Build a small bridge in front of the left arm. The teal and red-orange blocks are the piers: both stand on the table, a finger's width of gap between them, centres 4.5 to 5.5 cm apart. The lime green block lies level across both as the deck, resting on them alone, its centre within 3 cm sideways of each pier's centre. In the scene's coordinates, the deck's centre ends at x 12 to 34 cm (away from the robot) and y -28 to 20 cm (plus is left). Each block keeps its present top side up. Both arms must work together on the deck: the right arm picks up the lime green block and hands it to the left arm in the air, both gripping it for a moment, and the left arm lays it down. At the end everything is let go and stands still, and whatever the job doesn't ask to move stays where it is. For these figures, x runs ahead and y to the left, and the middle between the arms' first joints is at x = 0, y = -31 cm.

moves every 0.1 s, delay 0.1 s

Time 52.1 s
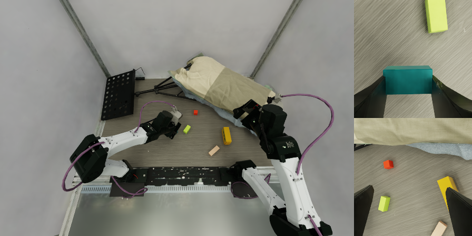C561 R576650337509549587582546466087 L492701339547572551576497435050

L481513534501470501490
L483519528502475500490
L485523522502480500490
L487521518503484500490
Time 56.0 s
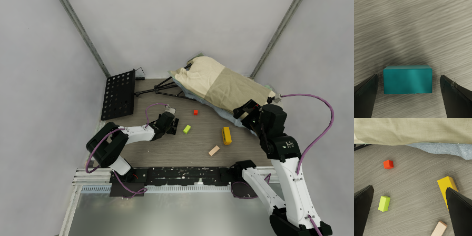C561 R576650337509549587582546466087 L486714352525571566594499466073

L502500500
L502499501
L499482493
L496465485
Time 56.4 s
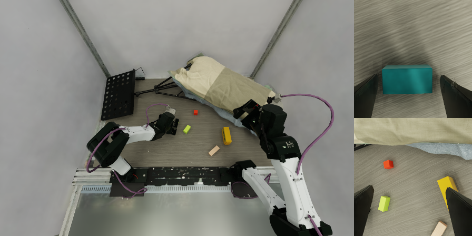C561 R576650337509549587582546466087 L486715351525572565594498466073

L508454487505499499500
L522446493510496496500
L536461505513494496486
L538479513513491497486
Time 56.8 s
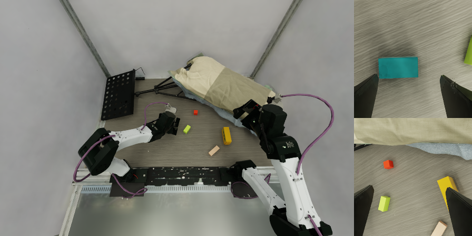C561 R576650337509549587582546466087 L490704348528568568593497464071

L532492519513489498490
L534497524514489497500
L538491527517489495500
L541484530519489493500
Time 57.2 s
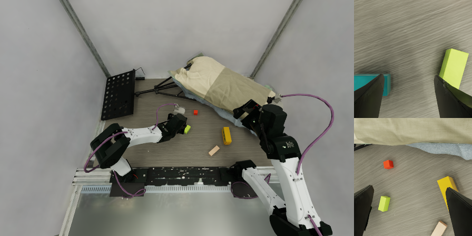C561 R576650337509549587582546466087 L502706352524561575595502469060

L544482531520490492500
L543482530519490492500
L541484528518490492500
L537486528517490493500
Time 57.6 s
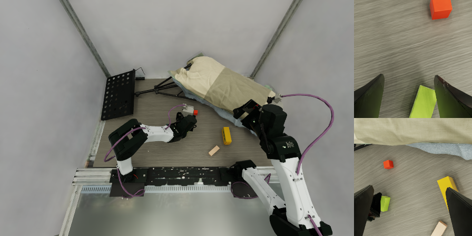C561 R576650337509549587582546466087 L514706358522550584596502473060

L531488526515491494500
L524489524513492496500
L518489520511493497500
L514488515510495498500
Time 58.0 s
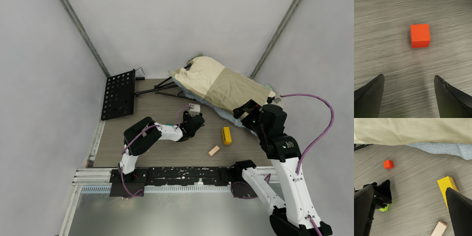C561 R576650337509549587582546466087 L525708366519539590598500480060

L510490513508496498500
L507492511506497499500
L506494511505497499500
L505495511504498500500
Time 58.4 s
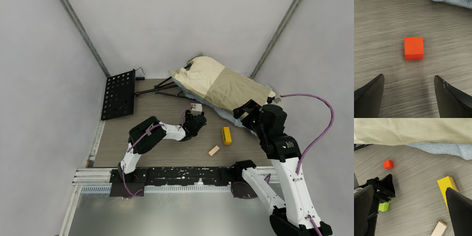C561 R576650337509549587582546466087 L527708368518535592598499481060

L503495512504497500500
L503496512504498500500
L502495511503498500500
L500494509503497500500
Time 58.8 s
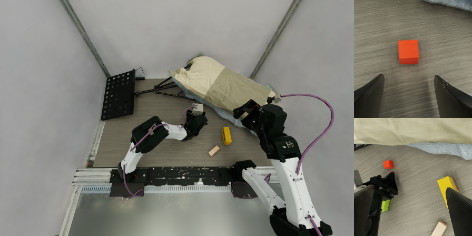C561 R576650337509549587582546466087 L529709370519534592598500480060

L499492508503497500500
L499491508503497499500
L498492508503497500500
L498492507503497500500
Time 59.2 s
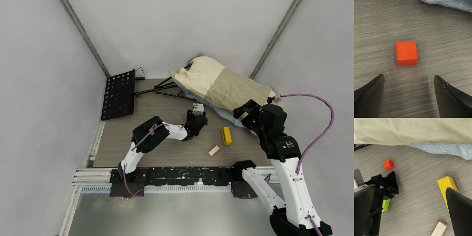C561 R576650337509549587582546466087 L530709370519534592598499480060

L497493507502497500500
L497495505
L497498503
hold
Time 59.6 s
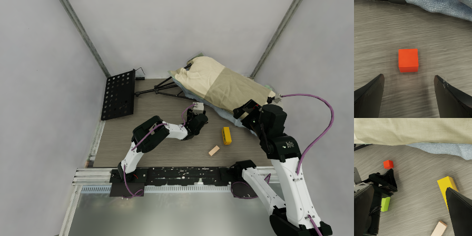C561 R576650337509549587582546466087 L529707372517532593598499482060

hold
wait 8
L502509509
L504517520500499500500
L505520524
